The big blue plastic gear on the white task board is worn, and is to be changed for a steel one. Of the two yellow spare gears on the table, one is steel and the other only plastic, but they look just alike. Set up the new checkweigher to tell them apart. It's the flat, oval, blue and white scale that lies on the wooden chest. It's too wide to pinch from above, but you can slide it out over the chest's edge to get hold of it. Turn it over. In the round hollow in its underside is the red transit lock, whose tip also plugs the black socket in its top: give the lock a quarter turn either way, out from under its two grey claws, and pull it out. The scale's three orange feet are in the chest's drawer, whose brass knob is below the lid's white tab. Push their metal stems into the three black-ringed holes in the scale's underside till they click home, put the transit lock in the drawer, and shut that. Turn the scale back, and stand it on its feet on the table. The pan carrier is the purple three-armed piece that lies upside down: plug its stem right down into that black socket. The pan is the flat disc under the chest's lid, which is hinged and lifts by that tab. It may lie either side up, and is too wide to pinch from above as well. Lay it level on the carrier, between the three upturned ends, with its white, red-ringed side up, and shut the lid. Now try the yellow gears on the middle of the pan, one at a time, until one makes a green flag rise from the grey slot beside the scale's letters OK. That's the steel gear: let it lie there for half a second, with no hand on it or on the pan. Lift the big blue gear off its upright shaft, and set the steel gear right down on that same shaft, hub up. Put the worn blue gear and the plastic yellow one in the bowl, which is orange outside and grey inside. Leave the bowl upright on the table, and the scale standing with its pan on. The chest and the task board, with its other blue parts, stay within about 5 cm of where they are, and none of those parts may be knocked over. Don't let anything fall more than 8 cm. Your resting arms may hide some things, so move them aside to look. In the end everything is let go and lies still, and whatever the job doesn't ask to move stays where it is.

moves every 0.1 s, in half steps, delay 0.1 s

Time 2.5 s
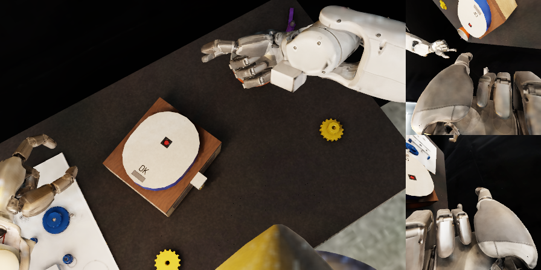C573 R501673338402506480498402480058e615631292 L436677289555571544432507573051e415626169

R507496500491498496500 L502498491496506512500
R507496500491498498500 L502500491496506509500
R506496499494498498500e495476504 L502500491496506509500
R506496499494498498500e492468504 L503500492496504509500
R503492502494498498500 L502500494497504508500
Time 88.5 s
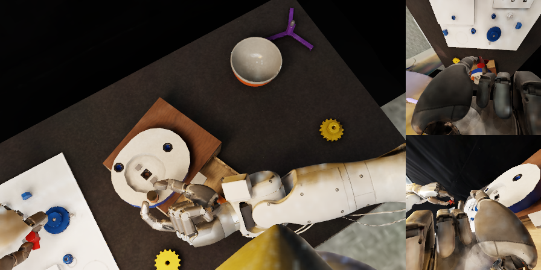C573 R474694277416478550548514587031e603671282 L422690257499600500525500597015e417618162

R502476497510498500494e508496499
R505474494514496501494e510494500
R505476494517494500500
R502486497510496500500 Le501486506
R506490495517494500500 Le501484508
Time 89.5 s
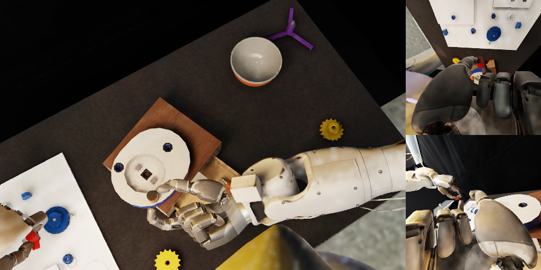C573 R478684273411461526536479591027e607664286 L422690257499600500525500597015e417615163

R513490490534488501500
R512490491534490501500 Le502486507
R512494491536490502500 Le501484508
R512498491536490505500
R512498491535490504500
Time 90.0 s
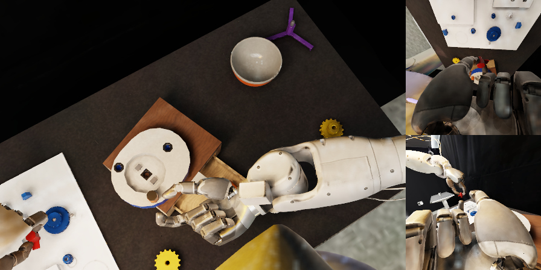C573 R481682270411455502527450582027e609658288 L422690257499600500525500597015e417613164

R512498494535490504500
R512498494536490505500
R512498494536490505500
R512498494535490504500
R512498494535490504500 Le501486508
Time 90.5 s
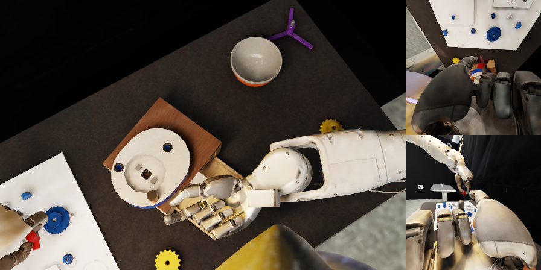C573 R484682268413455478522426563027e611654289 L422690257499600500526500597015e417613164

R511500496536490505500e500474510 Le503482510
R511500498535490507500e500474510
R510498500536490509500
R512502501537488508500
R512502501535488507500
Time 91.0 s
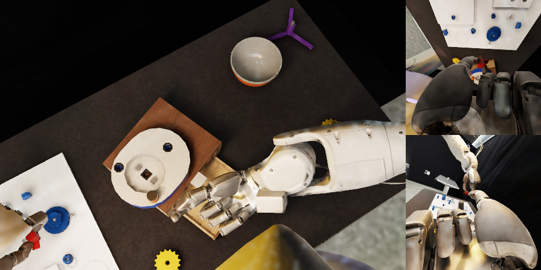C573 R487682267419462455522410537027e612649290 L422690257499600500526500597015e418611165

R512502501534490508500
R512502501534490508500
R512502501534490508500 Le503484510
R512502501534490508500 Le503482510
R512502501534488508500
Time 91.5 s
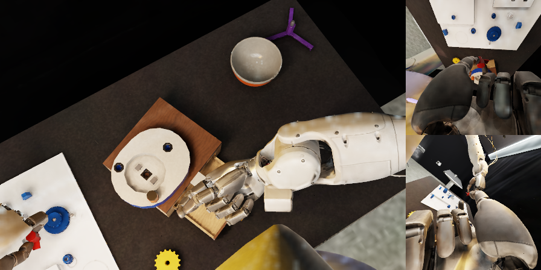C573 R491683267427475437526404508027e613646290 L422690257499600500525500597015e418609165

R513502502536486509500
R512504504534488511500e502480504
R511504506533488510500e502482504
R512502507533486510500
R512502507533486510500 Le503484510
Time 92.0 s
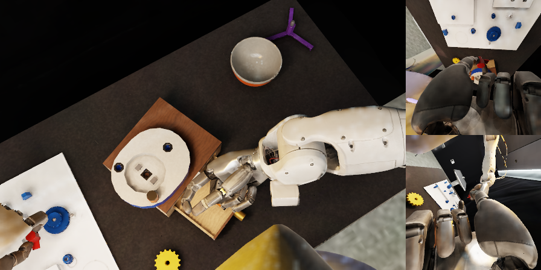C573 R494684268437492423535408481027e614642291 L422690257499600500526500597015e418608166

R511504506533486510500 Le504482511
R511504506534486511500
R514504505534486511500
R514504505533486510500
R512504507531484509500
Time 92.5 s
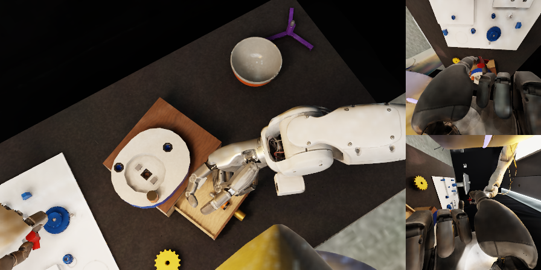C573 R497685270447513416547422458027e616640290 L422690257499600500526500597015e419606167

R512504507531482509500
R512504507533482510500 Le504484511
R514506505530482510500 Le503482512
R515506506530482510500
R514506508533482510500
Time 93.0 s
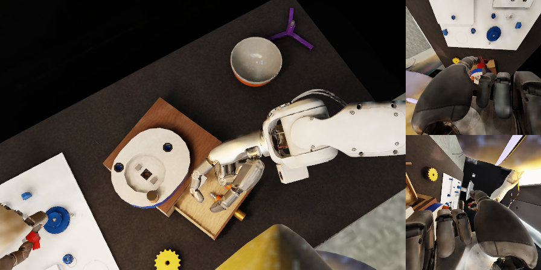C573 R501687271459534415562442447027e617638290 L422690257499600500526500597015e419604168

R514506508531482509500
R514506508530482507500
R514506508531480509500
R516506509531478509500 Le504486511
R517506510530480507500 Le504484511
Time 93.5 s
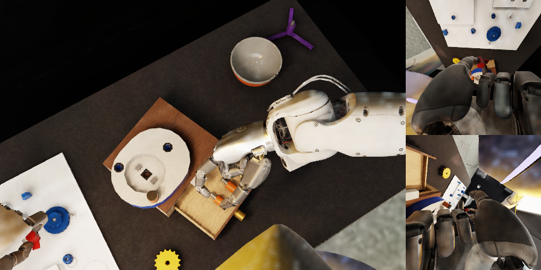C573 R505689274470556423576464445027e618637290 L422690257499600500525500597015e419604168

R512504507519486504500 L509492502500502500490
R506502502509492502500 L518486503502504501490
R505502504507494500500 L521484506502506504490
R505502504509492502500 L519484504502506504490
R505502504509492502500 L520482503
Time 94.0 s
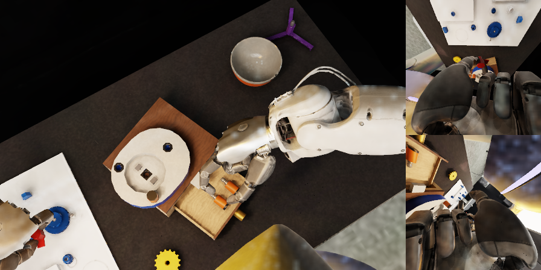C573 R507690275476566429582475449027e618636290 L426687258498600501529499596015e420601169

R505502504509494502500 L520482503500504503490
R506502502507494500500 L519484504500506503490
R504500501506496502500 L515488504
R503502502506496502500 L513492502502504501490
R503502502504494501500 L515492504
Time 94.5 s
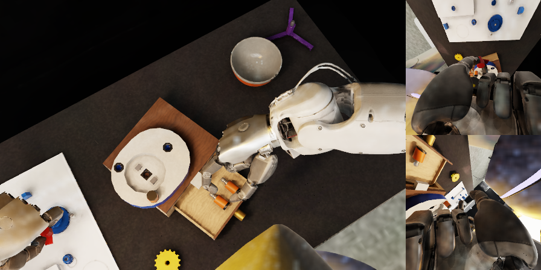C573 R508690276478570432585479451027e618635290 L431683259496600502533499595015e421599169

R502500501506496499500 L515492504500504503490
R502500501506496499500 L513494502
R503502502504496501500 L513494502500502503490
R504502501504496501500 L510494503502502501490
L509496502502502501490
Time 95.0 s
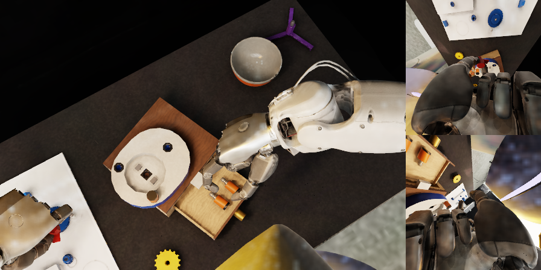C573 R509691277480573434587482454027e618635290 L434681260495600503535499594015e422598169

R502500501503498502500 L509496502
R502500501504496501500 L508496503500502503490
L509498502e496510495
R502500501 L507498500e495514494
R502502501502498501500 L506498499500502500490
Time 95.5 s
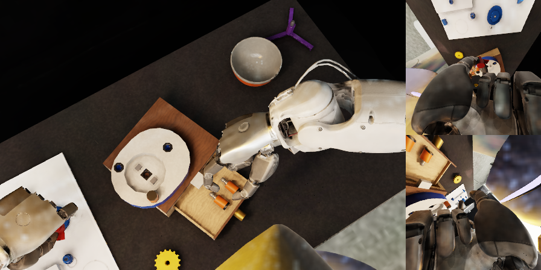C573 R509691277481574436588483455027e618635290 L437680261493600504537498593015e422598168

R503502500 L506498499
R502500501503498500500 L504498501
R502500501 L506498502502502501490
R503500500503498500500 L507498500
L506496502
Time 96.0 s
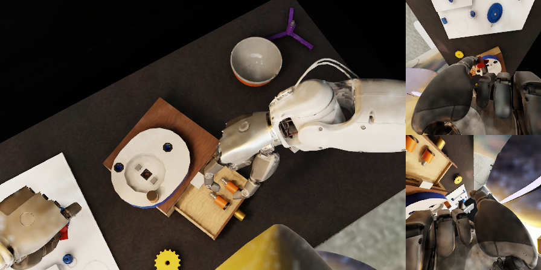C573 R510691277482575437588485456027e618635290 L438679261493600505538498592015e421599168

R502502501502498501500 L504496501499502502490
R502502501504496501500 L504498501e495510496
L507498500e495514494
L504500498
hold
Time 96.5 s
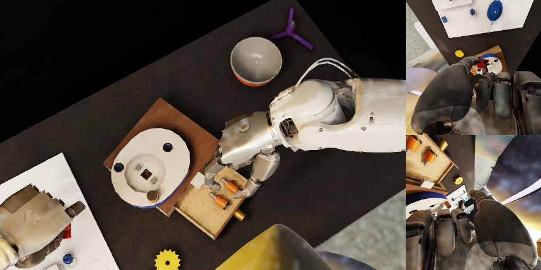C573 R510691278482577438589486457027e619634290 L440678261492600505539498592015e421600168

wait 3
R504500501504498501500 L512498501502504501490
R506502502506494502500 L524498505503508502490
R505502504508494503500 L527496508504508505490
R504500505508494503500 L528496506504506505490
R505500504508494503500 L528496506502506504490
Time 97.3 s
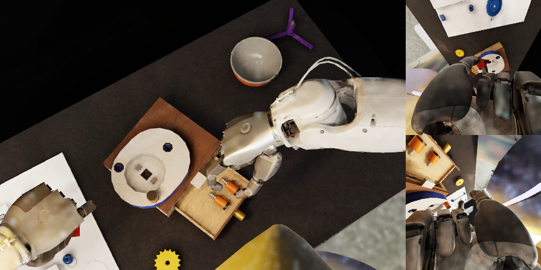C573 R511692278484579441591489460027e619634289 L444678262490599507543498590015e421599169

R505502506509496502500 L525498507502506504490
R505500504508496503500 L526498505503506502490e498504506
R503500502506496502500 L519498504e496508502
R504502505504496501500 L516502505500504503490
R504502505507494500500 L524504505502506504490
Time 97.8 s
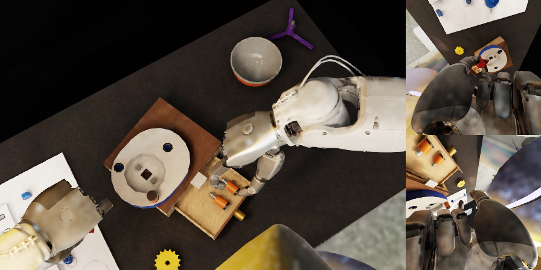C573 R512692279485583446593493464027e620634289 L451677264488599510548497588015e421598171

R504502505509494502500 L528504506502506504490
R505502504507494500500 L528504506502506504490
R506500505507494500500 L526506505502508504490
R506502505509492502500 L526506505503508502490
R505502506509494502500 L528504506503506502490
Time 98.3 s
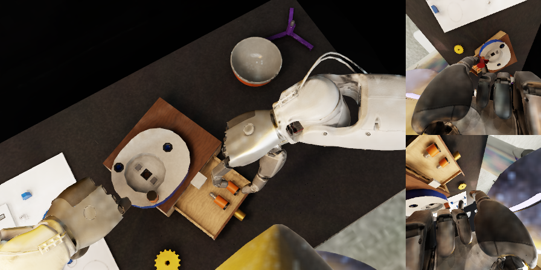C573 R514692280488587452595496469027e620633289 L458679265485598513553497584015e422597176

R502500504 L519504504
R502500504504496501500 L516508505500504503490
R504502505507492500500 L521510506502506504490
R505502506507492500500 L526510505503506502490
R505502506507494500500 L526510505502506501490
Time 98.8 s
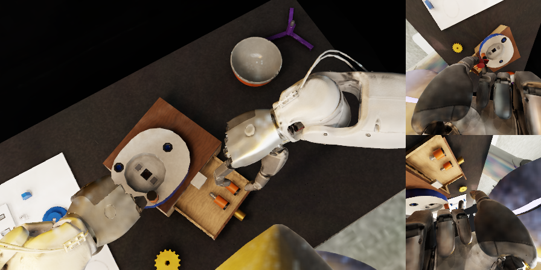C573 R515693281490589456597498475027e620633289 L464681267483597515557497582015e423595180

R505502506507494500500 L525512507502506504490
R505500506509494502500 L525512507502506504490
R505500506509494502500 L525512504500506503490e502506521
R502502504504496501500 L518508503e498508513
R502502504504496501500 L518510503502504501490
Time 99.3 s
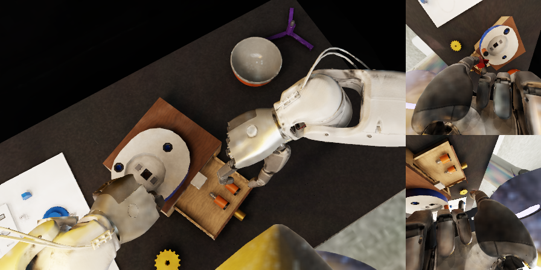C573 R517694283492592462598500480027e620632289 L470683268481597517562498579015e424595187

R505502506507494500500 L521514506503506502490
R505500506507492500500 L524516505503506502490
R505500506507492500500 L522516504502504504490
R505502506507494500500 L522516504500504503490
R505502506507494500500 L522516504502506501490
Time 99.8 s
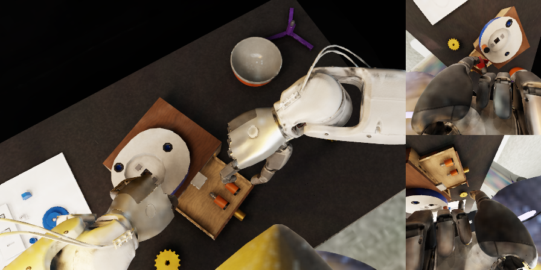C573 R518694284495594468599501486027e620631289 L475687269480596520565498576015e425596192

R505502506509494502500 L524516505503506502490
R504500505507496500500 L518512503
R504500505506496499500e496486502 L515514504500504503490
R504502505506494499500e496486502 L518518503
R502500507507492500500 L519520504500504503490
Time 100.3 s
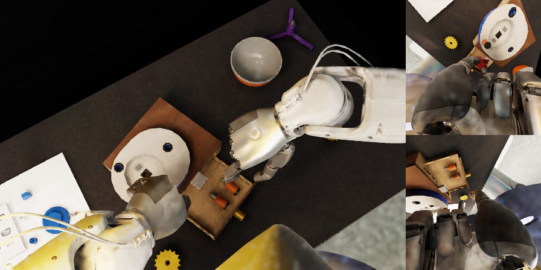C573 R520695286496596474600501492027e620630289 L480691270479595522568498573015e426597199

R505502506507492500500 L519520504503506502490
R505502506509494502500 L519520504503506502490
R505502506509494502500 L520520503
R505502506507494500500 L519520504500504503490
R504500505504496501500 L513514502
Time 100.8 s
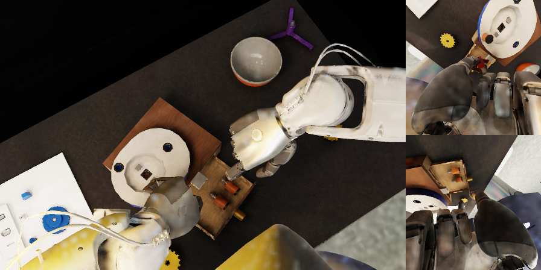C573 R521695287498598481600502498027e620629289 L486697271477594525571499570015e428599206

R504500505504494501500 L513516502502502501490
R505502506507492500500e496484502 L515522504502504501490
R505502506508494499500e496482502 L515524504
R504500508508494499500 L515522504502504501490
R504502508507494500500 L516522502
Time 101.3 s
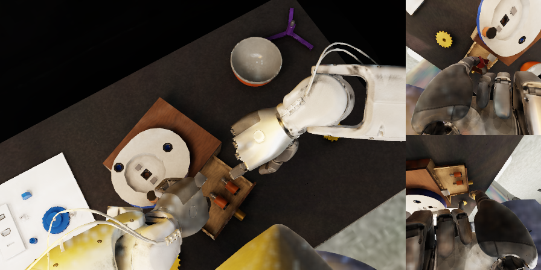C573 R523696289499599487600501504027e620627289 L489702272477594526573499568015e430602211

R504502508507494500500 L516524502502504501490
R505504506508492499500 L515524504
R502502504504494501500 L510514503500502503490
R502500504504496501500e496482502 L507516500
R504502508507494498500e493478502 L509524502
